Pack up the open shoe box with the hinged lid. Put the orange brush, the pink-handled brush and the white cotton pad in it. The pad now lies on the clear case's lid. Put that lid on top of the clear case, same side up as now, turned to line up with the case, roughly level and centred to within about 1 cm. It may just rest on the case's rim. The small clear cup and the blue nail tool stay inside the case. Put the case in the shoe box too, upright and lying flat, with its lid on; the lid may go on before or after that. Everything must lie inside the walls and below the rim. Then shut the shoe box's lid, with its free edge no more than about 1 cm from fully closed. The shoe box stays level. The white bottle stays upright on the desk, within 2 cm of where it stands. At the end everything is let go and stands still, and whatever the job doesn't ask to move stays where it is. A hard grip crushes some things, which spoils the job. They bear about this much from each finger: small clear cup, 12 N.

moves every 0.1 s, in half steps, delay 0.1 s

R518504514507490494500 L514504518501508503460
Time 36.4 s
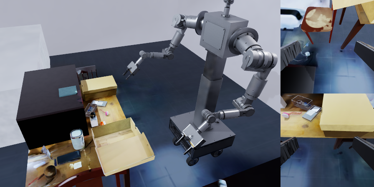C535 R458782744432568473464502593096e582743800 L571796510432568474464500593096e703746556 E500547

R537506527515478489500 L529508535502516507460
R553508545523468485500 L552518559502526511460
R567510554527460480500 L569522581503534514460
R571512560530456477500 L581528590503538514460
R570512562532456478500 L584528593502540516473
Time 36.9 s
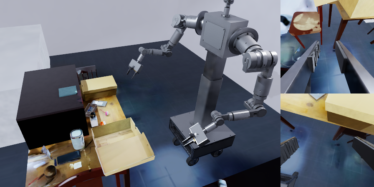C535 R474785755455585471436492576096e577741813 L584800528419559495490494599006e721740547 E500547

R571510560530458479500 L586528594502540516494
R573510561530458479500 L587530592503542514500
R573512561530456477500 L586530592503542514500
R571510560530456477500 L585530591502540516500
R567510559530458479500 L584528593502540516500
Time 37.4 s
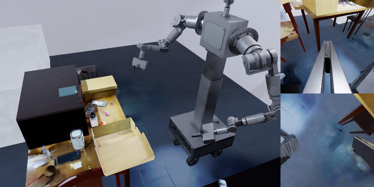C535 R495789771486598485409493540096e570735827 L605805554415543529529492595000e735727526 E500547

R566510556528458479500 L584528593502542516500
R550506541521468485500 L582528592504542517500
R533504530514480491500 L580526592504540517500
R518502515509490495500 L574524585503538514500
L568522578501534513500
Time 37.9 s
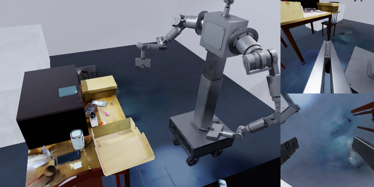C535 R507791781500600501401500516096e566732832 L628812581428528564566498575000e729725518 E500547

L547516555503524510500
L528510537502516507500
L512504518500508504500
L503502503
hold
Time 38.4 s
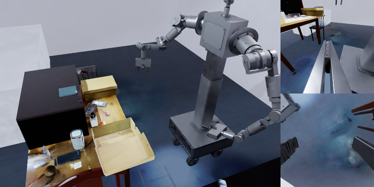C535 R507791781500600501401500516096e565732831 L634814587434524571573500568000e725727519 E500547

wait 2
B505502500
B509504499
B514506500
B517508500
B519509500
B520510500
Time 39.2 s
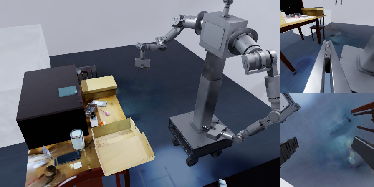C535 R505791779500600501401500515096e563732830 L631814585434524571573500568000e723727518 E500547

B520510500
B520511500
B520511500
B519511500
B519511500
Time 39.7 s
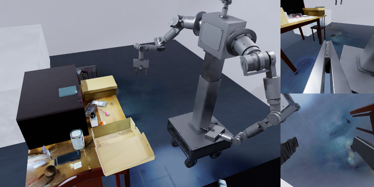C535 R500791774500600501401500515096e559732825 L627814581434524571573500568000e719727513 E500547

B519510500
B520510500
B520510500
B520510500
B520511500
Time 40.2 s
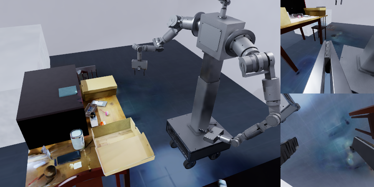C535 R496791770500600501401500515096e555732821 L623814577434524571573500568000e715727509 E500547

B520511500
B520511500
B520511500
B520510500
B519510500
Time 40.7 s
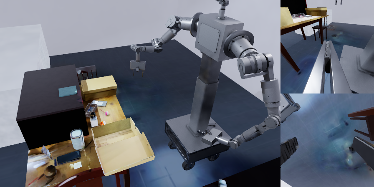C535 R492791765500600501401500515096e551732816 L619814572434524571573500568000e710727504 E500547

B519510500
B519510500
B519511500
B520511500
B520511500
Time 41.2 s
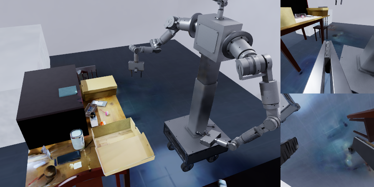C535 R487791761500600501401500515096e546732812 L614814567434524571573500568000e706727500 E500547

B520511500
B520510500
B520510500
B520510500
B520510500
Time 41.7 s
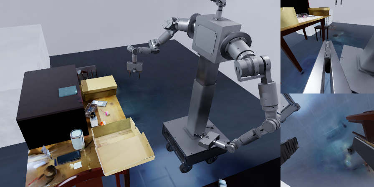C535 R483791757500600501401500515096e542732808 L610814563434524571573500568000e702727496 E500547

B520511500
B519511500
B519511500
B519511500
B520510500
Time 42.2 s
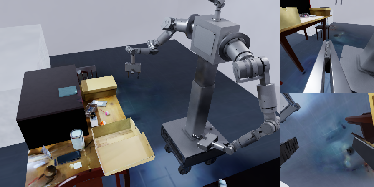C535 R479791752500600501401500515096e538732803 L606814559434524571573500568000e698727491 E500547

B520510500
B520510500
B520510500
B520511500
B520511500
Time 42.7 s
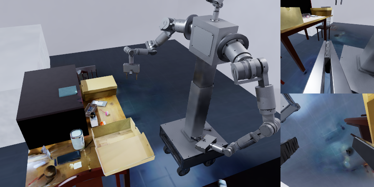C535 R474791747500600501401500515096e533732798 L601814554434524571573500568000e693727486 E500547

B520511500
B520511500
B519510500
B519510500
B519510500
